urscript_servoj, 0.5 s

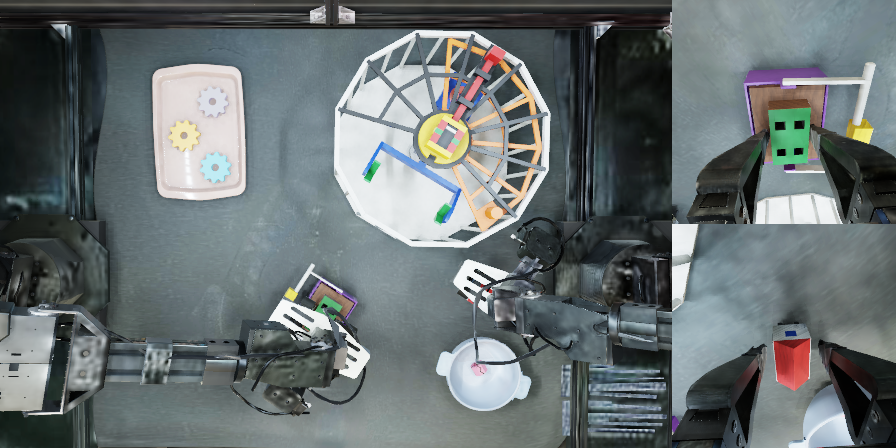R joints 3 -9 54 1 45 125, -22 -249 37, 0 -3 -100, -52 -85 2, 43. L joints -9 27 -2 1 66 113, -62 13 55, 3 2 -100, 54 84 3, 34. Camera 113 0 897, -3 -1 -100, 0 -100 1
servoj([0.0517, -0.1610, 0.9468, 0.0090, 0.7917, 2.1847]) # right
rq_move(78) # right
servoj([-0.1572, 0.4703, -0.0339, 0.0200, 1.1500, 1.9652]) # left
rq_move(116) # left

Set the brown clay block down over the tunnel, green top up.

rq_move(166) # right
servoj([-0.1570, 0.4693, -0.0287, 0.0200, 1.1479, 1.9653]) # left
rq_move(54) # left
